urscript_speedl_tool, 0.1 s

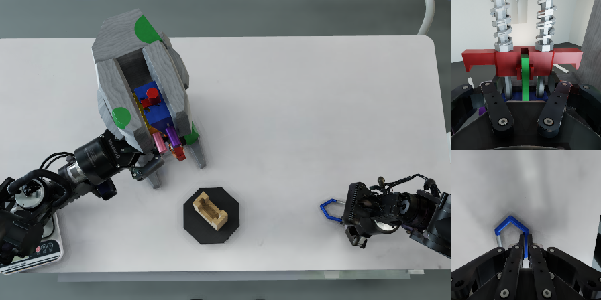R 283 1169 163, -26 96 6, -26 0 -97, 7. L -106 844 297, 86 -15 49, -49 1 87, 63. Camera 1183, 0 96 28, 100 0 0

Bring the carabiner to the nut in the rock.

speedl(in_tool([0.000, 0.000, 0.000, 0.00, 0.00, 0.00]), a=5) # right
rq_move(255) # right
speedl(in_tool([-0.004, -0.001, -0.001, 0.00, 0.00, 0.00]), a=5) # left
rq_move(71) # left
